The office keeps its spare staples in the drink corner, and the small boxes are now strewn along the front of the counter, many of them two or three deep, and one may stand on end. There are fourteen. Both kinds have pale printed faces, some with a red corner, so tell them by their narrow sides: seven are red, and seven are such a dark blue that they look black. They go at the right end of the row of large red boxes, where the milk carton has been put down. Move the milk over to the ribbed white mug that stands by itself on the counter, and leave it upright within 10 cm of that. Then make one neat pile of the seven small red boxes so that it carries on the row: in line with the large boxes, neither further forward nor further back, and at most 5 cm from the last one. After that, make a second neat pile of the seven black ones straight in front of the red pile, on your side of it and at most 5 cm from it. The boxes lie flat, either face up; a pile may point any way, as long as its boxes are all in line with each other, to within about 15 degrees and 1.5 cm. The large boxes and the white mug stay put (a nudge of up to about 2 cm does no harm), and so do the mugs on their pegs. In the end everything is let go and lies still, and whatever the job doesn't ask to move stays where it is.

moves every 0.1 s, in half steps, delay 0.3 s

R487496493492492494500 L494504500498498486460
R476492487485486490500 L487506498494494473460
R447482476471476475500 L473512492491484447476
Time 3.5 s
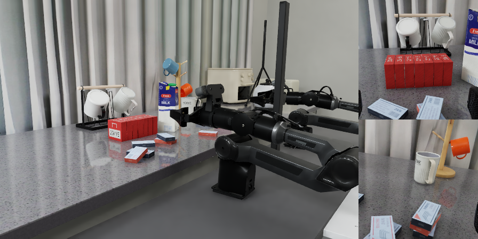C510 R588533591417502556556487582100 L505534479430497571572500570100

R426458468464470468500 L464502488492474428495
R399442469465468467500 L454500483495464416500
R426450480478480480500 L468494489500472442500
R458464490490496493500 L483488497504486472500
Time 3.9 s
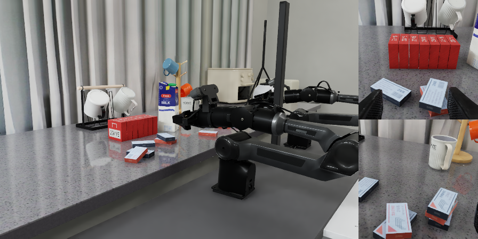C510 R580534586412525541541494591100 L500539477427526563561486578061

R440464486490498487500 L478492494501478463500
R407460475492496480500 L459498483496460443500
R404452475498498486500 L464492485497464453500
R375442467502500487500 L457498475494454450500
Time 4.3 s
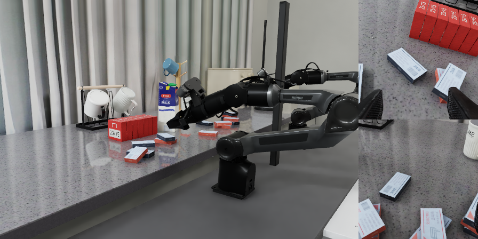C510 R572533583412537532534501594100 L497541475428544554549476584061

R354440451506502494500 L449504466490442446500
R345444438508500500500 L443510458487432437500
R349452428510500507500 L438514446485420440500
R355456423512500510500 L439516439482418443500
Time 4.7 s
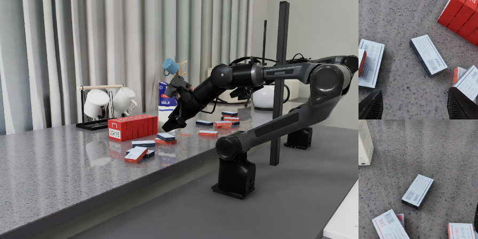C510 R553529574416548525529502596100 L491543471435568534516468593061

R366458429512500516500 L449516438480420453500
R374462437512502516500 L458512438477426461500
R402460472511504517500 L472508444478440471500
R426452501510506516500 L480502450479452478500
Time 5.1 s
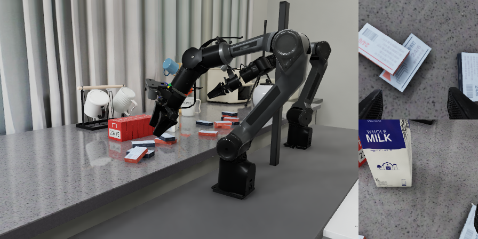C510 R528530556415550518522502597100 L480547465454589503465478591061

R458442523510508516500 L493494460483470485500
R479434533512510516500 L502488468487482493500
R492432541512512516500 L509484472490490496500
R493430542512514516500 L511484473490492496500
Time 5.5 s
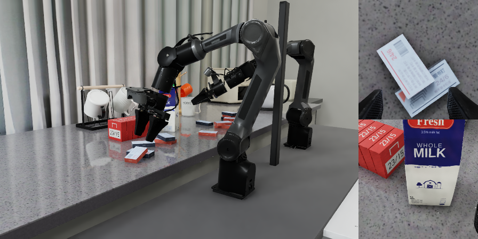C510 R515535546415550514518503598100 L474551460468594486440491579061

R495430544514514517500 L511484473490494496500
R495430544514514517500 L512484475490494496500
R499442540511514514500 L512488478492496497500
R502456534508512509500 L510490485493496498500
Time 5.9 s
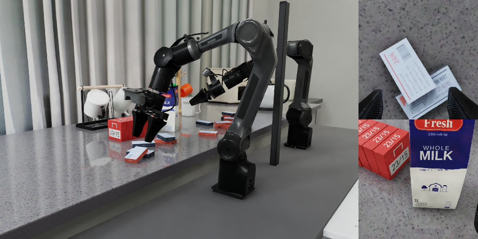C510 R514533547414548514517502598100 L474550459469594484438493578061

R504474524504508504500 L507492490
R504490516 L504494496
R503500506 L503496500
hold
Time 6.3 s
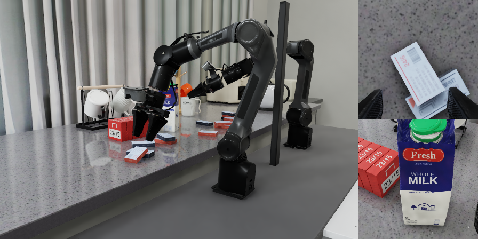C510 R513527550412543520522499598100 L475549457471594481436496577061

R501504499
R501504499
hold
hold
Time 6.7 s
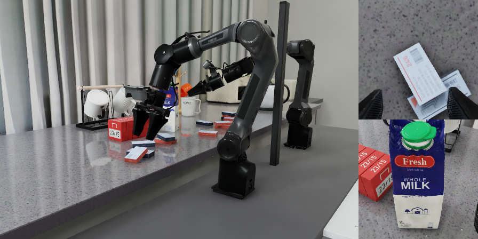C510 R513526551412543521522499597100 L475549457470593480436496577061

R489508503
R479512507
R450524514500496500500
R425534517500494500500
R408542516500492500500
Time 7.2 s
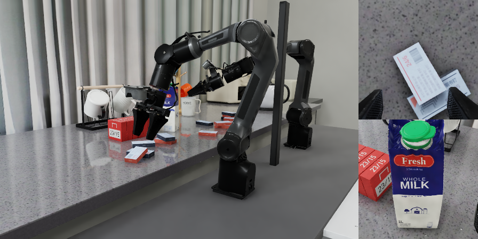C510 R513526552413543521523499597100 L475549457470593480436496577061

R403544515500494500500
R411538513
R418532512
R439518508
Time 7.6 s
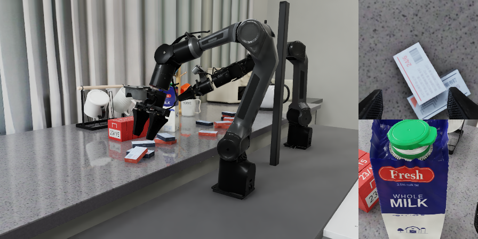C510 R498535556413544520521498598100 L475549457470593480436496577061

R459508506
R479496504
R490488501
R494484500
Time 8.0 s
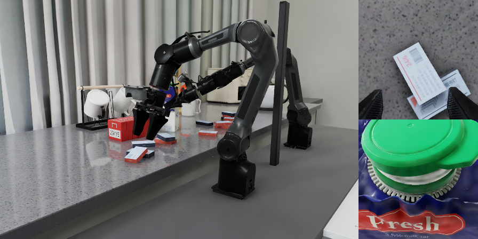C510 R489540558413545519520498598100 L475549457470593480436496577061

R497484500
R497486500497500506460
R499488499497500503460
R500490500497500503469
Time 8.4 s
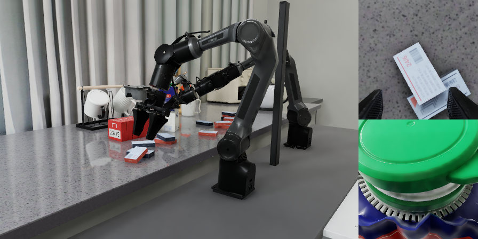C510 R488541558413545519520498598100 L475549457470593480436496577061

R500492497499498501485
R501492499499500501487
R501494499499500501488
R501494499499500501488
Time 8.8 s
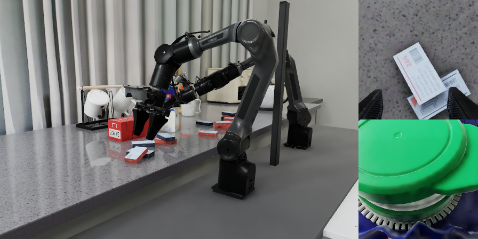C510 R487540558412545518520498598067 L475549457470593480436496577061

R501494499
R501494499
R500480500499502501490
R501466501499504501490
R509452530500518503490
R518438557501532504490
R529436591504544504490
R535438613506548506490
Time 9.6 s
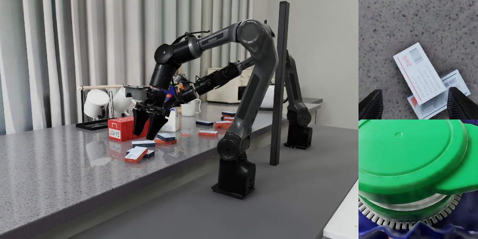C510 R488540559414547520522500597067 L475549457470593480436496577061

R538446624504550507490
R539456628506550506490
R539462628506550506490
R538466627507548507490
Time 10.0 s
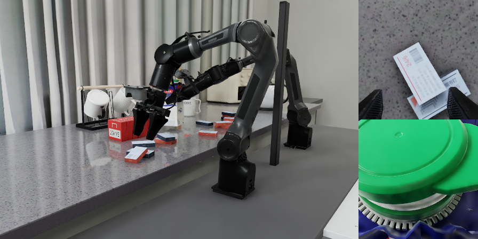C510 R494536577425548545550498586066 L475549457470593480436496577061

R536472625508548506490
R536480625510548504490
R538486627510548502490
R539486628510548502490
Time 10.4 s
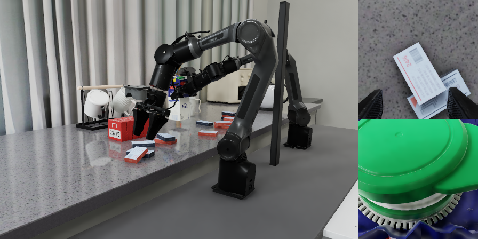C510 R501534597440547564573500568066 L475549457470593480436496577061

R539486625511546500490
R539484623511546500490
R534480606513540499490
R529478591513534499490
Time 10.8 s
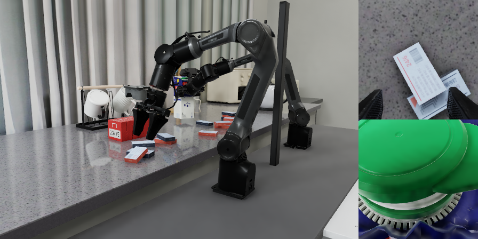C510 R508536617460548578589500546066 L475549457470593480436496577061

R521474566513522499490
R514472547514514498490
R508468528514506498490
R502466517514502498490
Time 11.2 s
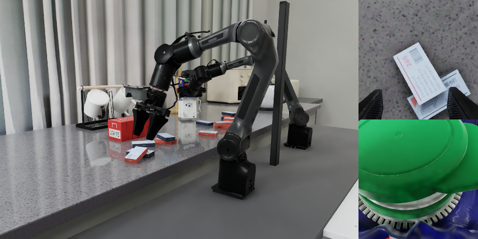C510 R512538630475549584596500528066 L475549457470593480436496577061

R500466514514500498490
R500466514516498496490
R501466513516498496490
R502466514516498496490
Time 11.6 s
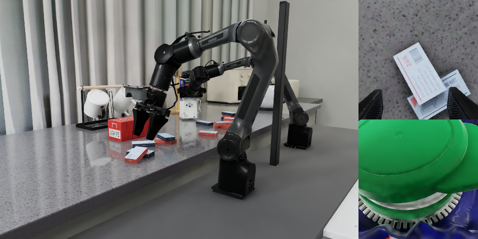C510 R512539631477549584597501526066 L475549457470593480436496577061

R501468513514500498490
R501472510511500497490
R500480506507500499490
R500492503
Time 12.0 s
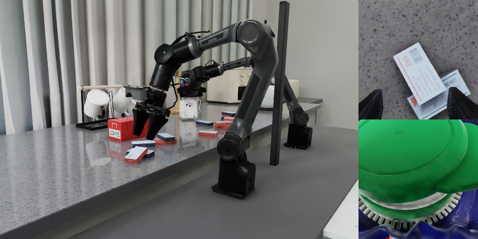C510 R512537632478547586597498526066 L475549457470593480436496577061

hold
hold
hold
hold
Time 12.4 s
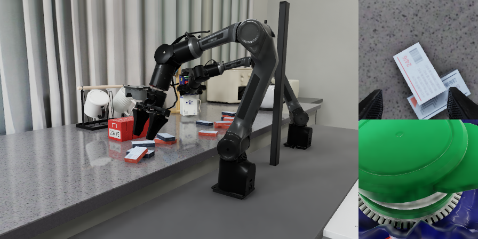C510 R512535632478544587596497526066 L475549457470593480436496577061

R500508500 L499504499501494499500
R500516500 L496506498503488497500
R500530500 L490514498504474493500
R501544499 L486522497507462490500
R499544499 L487532495507452487500
R497540497 L487538495509448486500
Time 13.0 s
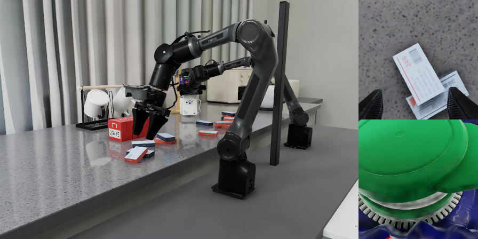C510 R513535633478543587597497526066 L474549457471594480433495574061

R497526497 L492548491507450487500
R499516499 L495558489509452489500
R501512499 L497552491506464492500
R501512499 L499544493506474494500
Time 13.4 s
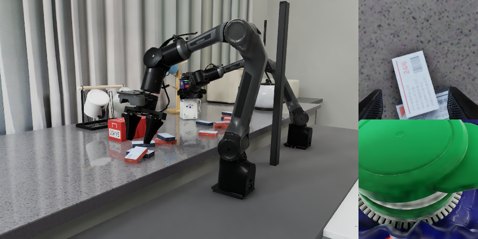C510 R513540633478544587597497526066 L471554456481595477416497554061

R501512499 L504532496503484494500
R501512499 L510520496503490494500
R501510499 L511514497503494494500
R501510499 L511512497503496494500
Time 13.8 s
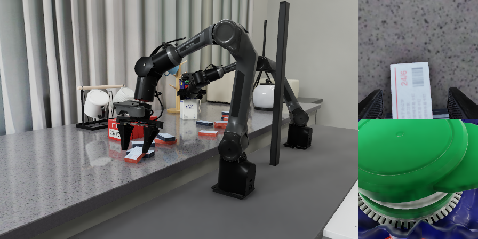C510 R512540633477543587597498526066 L469560455487596476408497540061

R501510499 L511512497502496496500
R501508499 L511512500502498496500
R501508499499498499534 L508508500502498496465
R501508499499498499534 L506504500502498496465
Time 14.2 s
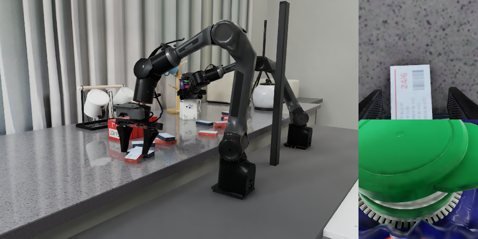C510 R512540633477543587597498526066 L469560454487596476408497539061

R501508499499500499523 L503504500500498497480
R501512499
R501512499
R501512499
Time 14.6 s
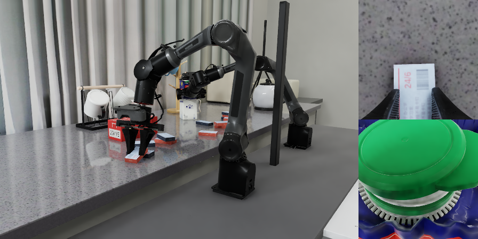C510 R512539633476542588596498527099 L470561454488597477407498538029

R501510499 L501502499499500499507
R508502479496498498500 L501486499497512503500
R511496459496494498500 L500472500494524506500
R520476420494486497500 L503440509491550514500
R525456387494482497500 L505412517488574522500
R557464388486478494500 L513400543487588527500
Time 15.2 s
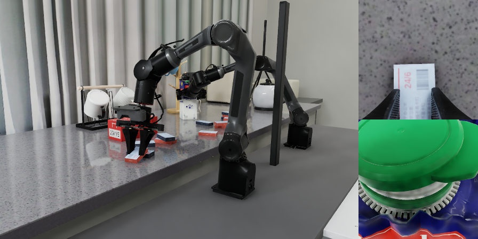C510 R514540630476544586596496528099 L470560455487596477410498544029

R586482405479478490500 L521404568485594528500
R623512438469478482461 L533420604487592527500
R640536461461478479461 L539432628488590525500
R648552478457476478476 L542450645492580521500
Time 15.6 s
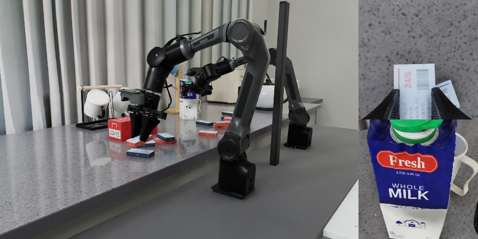C510 R525533613468552579592497540092 L474547464467593483440493580029

R647564490455478476495 L543458655497570520500
R632566493457478478500 L543472658500560517500
R615566493458478479500 L543484661498552516500
R575554492468480486500 L541492665500548514500
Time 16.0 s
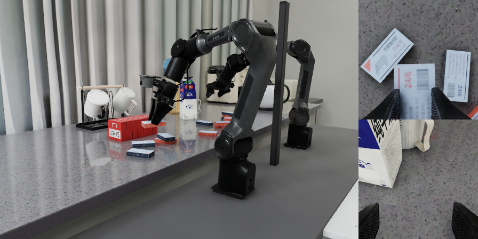C510 R551536611469569565588496547061 L483541484457590495477494597029

R540542490475484494500 L540494669504546513500
R503530489483488500500 L531494672505544511500
R482522492490492504500 L524494676505544511500
R473520492491494505500 L504498676504540510500
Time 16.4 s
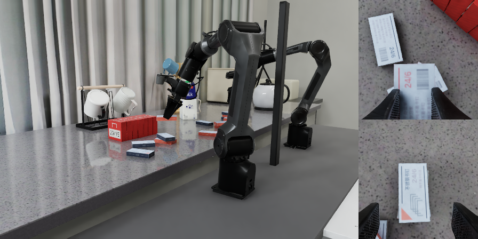C510 R571542611473582550584495554061 L492543510454589503504499600029

R472518494493496507500 L490502675504538510500
R469518494493496507500 L459504652504528507500
R469518494493496507500 L439502627506520506500
R473516495494496506500 L437488585507510504500
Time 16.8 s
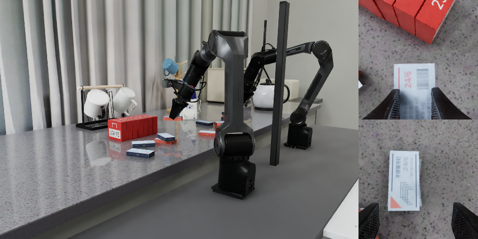C510 R573543611473584548583495555061 L494549537455589509524502597029

R482514498 L441474548508502506500
R490508498 L463456522510500507500
R494504500 L480444514513502507500
L490438512515504507500
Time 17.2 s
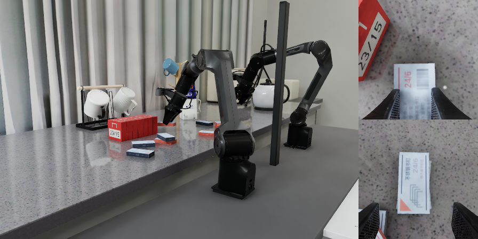C510 R570545610470584546582499557061 L486558553457590508531506595029

L493438513515504507500
L493438513515504507500
L493438513515504507500
L494444511514502509500
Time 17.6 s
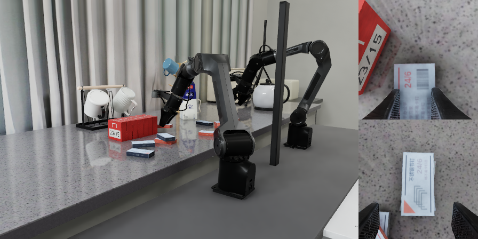C510 R569545610470584545582499557061 L485559553457590507530507595029

L494454508513502507500
L496474507507502504500
L494490506
L497500503
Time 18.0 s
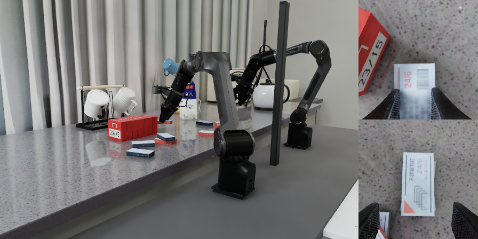C510 R569545610470584545582499557061 L484553554455589512530503595029

hold
hold
hold
hold
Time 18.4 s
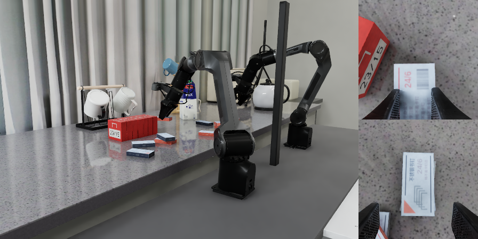C510 R569545610470584545582499557061 L484552555455588513531502595029

hold
R494512508 L501514501
R487524518 L503526500
R477548533 L504550502
R471564545 L506568503500498500500
R475558538 L506562503
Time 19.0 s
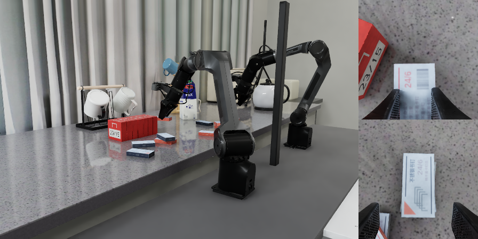C510 R567548612470584545582499557061 L484553555454588514532502595029

R482542528 L506552503
R493518515 L508532503
R498504510 L507518502
R501498504 L507514499
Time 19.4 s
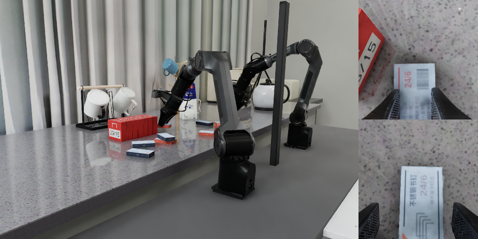C510 R563557617470585544582499557061 L484561555454588514531501595029

R503496503 L507514499
R503496503501500499464 L507514499496498498523
R504496502501500499464 L507512499496498498523
R504496502501500499480 L506510500496498498512
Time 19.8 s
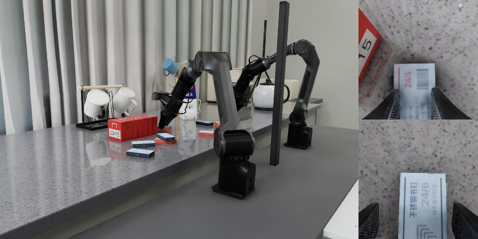C510 R563558618470585544582499557053 L484562555454587514531501595035

R503496500500500500491 L503506497
R503496500500500500491
R503498500500500500491
R501482499 L506478497501498504500
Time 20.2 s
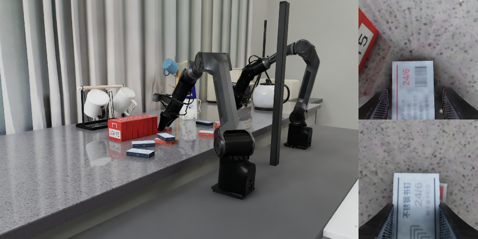C510 R563558618470584544582499557035 L484563555454588513530502595052

R500468497500496500490 L509458497503498509500
R472458471501488501490 L515434472504492513500
R445454445500482503490 L517414445507488516500
R413462409500474503490 L514424396505480511509
